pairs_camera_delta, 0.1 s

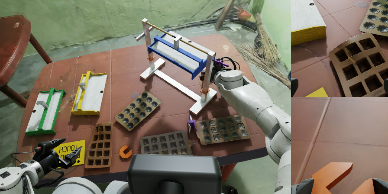R 316 -131 1027, -10 -36 93, 97 -25 0, 54. L -295 191 805, 44 -30 85, 89 29 -36, 82. Camera 851, -14 -55 -82

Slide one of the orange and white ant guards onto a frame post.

R: position x=-2 y=-7 z=-8 rotation rx=+0.2 ry=-0.1 rz=+0.2 grip=-40
